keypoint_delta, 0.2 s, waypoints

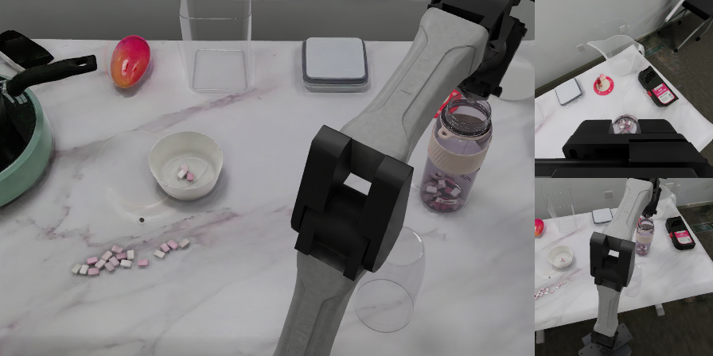R 273 712 700, 35 78 52, 83 0 -55, 7. Camera 941, 0 79 62, 100 0 0

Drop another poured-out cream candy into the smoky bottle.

R500503501487501508514501490
